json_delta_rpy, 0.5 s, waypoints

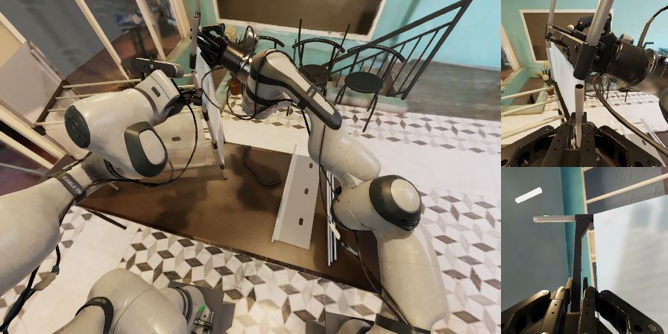R 696 299 651, 31 89 35, -6 38 -92, 20. L 566 282 547, 89 -19 -42, -22 -98 0, 14. Camera 68 6 912, 54 15 -83, 16 -98 -7

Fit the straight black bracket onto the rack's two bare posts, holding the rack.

{"right": {"position": {"x": -2.2, "y": -2.2, "z": -12.4}, "rotation": {"roll": 1.1, "pitch": -0.7, "yaw": 0.2}, "grip": 0.00}, "left": {"position": {"x": 0.6, "y": 0.0, "z": -0.4}, "rotation": {"roll": -0.1, "pitch": 0.5, "yaw": 0.0}, "grip": 0.01}}
